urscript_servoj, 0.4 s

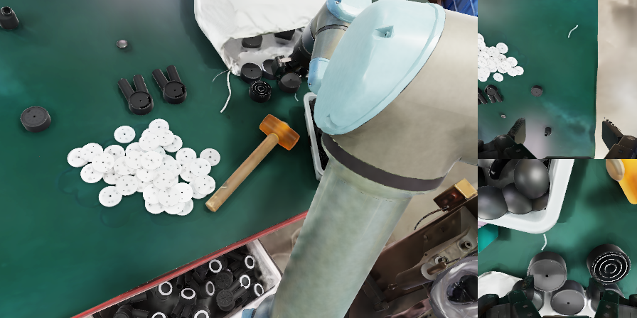R joints 63 -62 105 -149 -82 -27, 663 -408 65, 31 1 -95, -3 100 0, 66. L joints 72 -128 111 -103 -82 -16, 372 322 447, 51 0 -86, -2 100 -1, 87. Camera 82 7 781, 44 -26 -86, -28 -95 14
servoj([1.0923, -1.0809, 1.8259, -2.6072, -1.4303, -0.4684]) # right
rq_move(64) # right
servoj([1.2582, -2.2264, 1.9355, -1.8020, -1.4278, -0.2775]) # left
rq_move(1) # left

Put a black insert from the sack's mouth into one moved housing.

servoj([1.0582, -1.0522, 1.8399, -2.6795, -1.4069, -0.4865]) # right
rq_move(63) # right
